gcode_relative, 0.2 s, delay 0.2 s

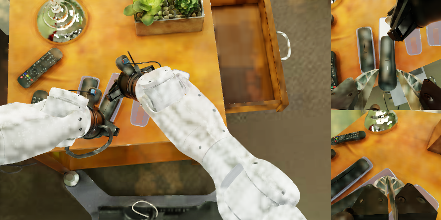R 549 110 18, 43 42 -80, 58 -81 -11, 2. L 412 166 60, 20 -7 -98, -33 -94 0, 42. Camera 142 -6 1099, 29 -1 -96, -2 -100 0

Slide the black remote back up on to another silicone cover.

T1 G91 G1 X-5.2 Y-8.6 Z30.0 A0.0 B0.0 C0.0 S1.6
T2 G91 G1 X6.3 Y-2.6 Z-11.7 A-1.6 B-5.2 C-0.1 S0.0
